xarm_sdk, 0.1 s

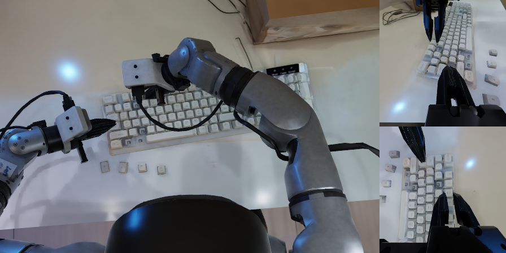R 309 83 30, -6 57 -82, 100 9 -1, 14. L 246 160 29, 28 -82 -50, -95 -32 -2, 0. Camera 105 7 689, 19 -1 -98, -7 -100 0
right.set_servo_cartesian([308.7, 82.5, 29.8, -179.1, -34.8, 94.5])
right.set_gripper_position(144)
left.set_servo_cartesian([245.6, 160.5, 28.9, -177.9, -60.1, -73.3])
left.set_gripper_position(0)

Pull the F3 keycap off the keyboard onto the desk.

right.set_servo_cartesian([308.5, 83.0, 43.7, -178.9, -35.3, 94.7])
right.set_gripper_position(0)
left.set_servo_cartesian([239.7, 163.6, 21.2, -180.8, -58.3, -70.8])
